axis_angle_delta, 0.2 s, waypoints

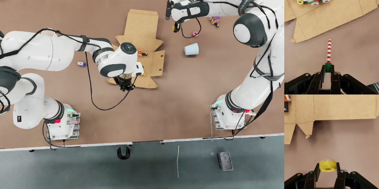R 529 -241 120, 2 5 -100, 98 -19 1, 40. L 105 120 154, -15 18 -97, -59 -81 -6, 16. Camera -255 16 1139, 31 0 -95, -6 -100 -1

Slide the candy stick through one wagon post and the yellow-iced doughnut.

right position: -1.7 3.5 0.6; rotation: 1.00 -0.06 -0.07 7.0; gripper: 4.1
left position: 1.9 0.2 0.8; rotation: -0.55 0.47 -0.69 9.1; gripper: 0.0
